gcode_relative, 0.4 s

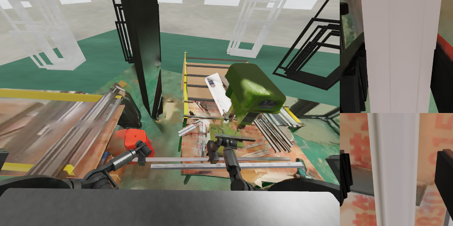R 473 -351 62, -1 1 -100, -100 -1 1, 47. L 462 221 30, 0 0 -100, 100 2 0, 28. Base. Camera 61 1 1094, 68 0 -73, 1 -100 1

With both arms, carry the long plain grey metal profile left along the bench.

T1 G91 G1 X-0.8 Y0.3 Z-2.8 A0.0 B0.0 C0.0 S46.6
T2 G91 G1 X1.3 Y1.2 Z-0.5 A0.0 B0.0 C0.0 S0.0
